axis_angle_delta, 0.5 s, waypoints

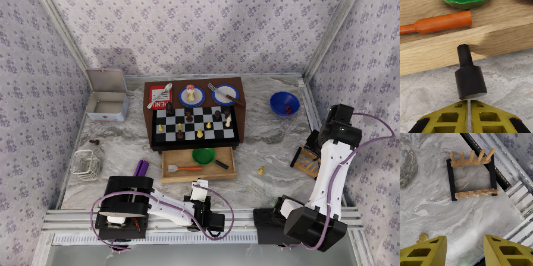R 186 -410 226, 26 -23 -94, -66 -76 0, 29. L 99 8 30, 76 -7 -65, -14 -99 -5, 0. Camera -171 -6 974, 50 1 -86, -1 -100 -1

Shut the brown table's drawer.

right position: 0.0 0.0 0.0; rotation: -0.44 -0.90 0.01 0.1; gripper: 3.0
left position: 8.1 -0.5 1.1; rotation: -0.96 0.00 -0.28 3.5
